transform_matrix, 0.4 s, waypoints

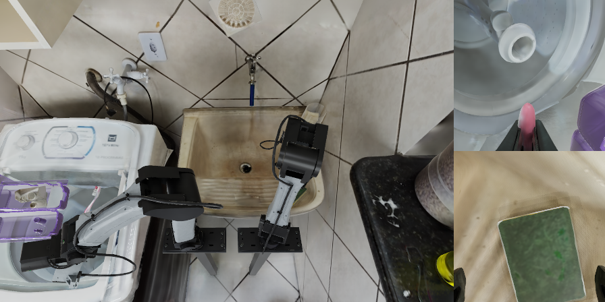R 246 -250 -372, -13 -23 -97, -80 -55 24, 96. L -22 451 -215, 32 53 -79, -1 83 55, 10. Camera -186 -6 511, 54 2 -84, 0 -100 -3
right matrix: 0.588 -0.798 -0.131 0.246 -0.802 -0.553 -0.226 -0.250 0.108 0.238 -0.965 -0.372; gripper: 0.096
left matrix: -0.949 -0.012 0.316 -0.022 0.165 0.833 0.528 0.451 -0.270 0.553 -0.788 -0.215; gripper: 0.010

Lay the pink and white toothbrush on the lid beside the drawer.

right matrix: 0.591 -0.794 -0.142 0.243 -0.800 -0.555 -0.227 -0.249 0.101 0.248 -0.963 -0.372; gripper: 0.097
left matrix: -0.948 -0.022 0.317 -0.023 0.163 0.822 0.546 0.451 -0.273 0.569 -0.776 -0.222; gripper: 0.025
